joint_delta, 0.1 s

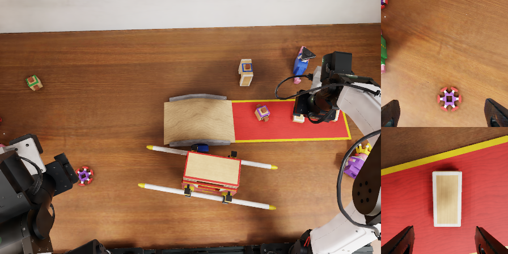R joints -10 108 72 -40 1 4, 392 -321 65, 24 -6 -97, -25 -97 -1, 52. L joints 22 41 41 -47 0 0, 215 341 195, 60 26 -75, 40 -92 0, 73. Camera 66 30 793, 36 -1 -93, -3 -100 0

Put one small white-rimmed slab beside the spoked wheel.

R500504511499500501501 L503500503498501503501
